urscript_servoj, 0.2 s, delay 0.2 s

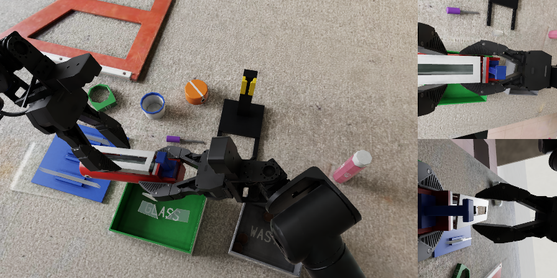R joints -18 -21 39 -119 -17 42 51, 327 164 137, -8 93 -35, 99 5 -9, 52. L joints -33 74 -24 -127 27 52 -83, 329 221 183, -15 -53 -84, -98 -4 20, 44. Camera 157 -5 761, 40 10 -91, 25 -97 0
servoj([-0.3111, -0.3652, 0.6744, -2.0806, -0.2911, 0.7269, 0.8900]) # right
rq_move(132) # right
servoj([-0.5799, 1.2998, -0.4243, -2.2188, 0.4711, 0.9101, -1.4557]) # left
rq_move(150) # left

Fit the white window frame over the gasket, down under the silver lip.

rq_move(166) # right
servoj([-0.4364, 1.4329, -0.3224, -2.2902, 0.6232, 0.8065, -1.2413]) # left
rq_move(182) # left
